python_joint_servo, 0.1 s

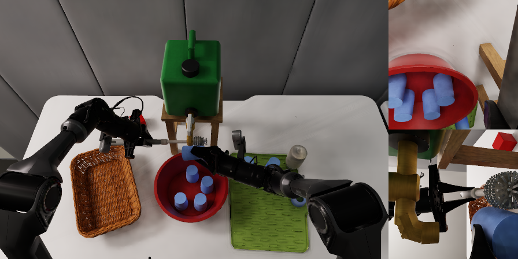R joints 19 112 -46 -55 -60 108, 359 1 193, 43 89 -19, -1 -20 -98, 37. L joints -7 107 -84 -28 58 -79, 410 154 164, 14 -44 -89, 98 -3 17, 15. Camera -6 -23 896, 54 4 -84, 5 -100 -2
right.servo_j([0.331, 1.963, -0.806, -0.965, -1.050, 1.884])
right.gripper.move(0.037)
left.servo_j([-0.116, 1.876, -1.459, -0.489, 1.011, -1.383])
left.gripper.move(0.015)

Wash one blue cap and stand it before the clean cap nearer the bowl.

right.gripper.move(0.000)
left.servo_j([-0.003, 1.870, -1.422, -0.532, 1.038, -1.247])
left.gripper.move(0.000)
